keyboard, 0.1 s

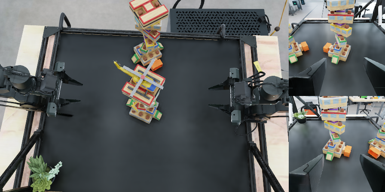R 233 751 215, -94 34 7, 8 1 100, 55. L -236 759 234, 94 33 -6, -6 -1 -100, 56. Camera 959, 0 96 28, 100 0 0

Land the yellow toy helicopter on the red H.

R> f3
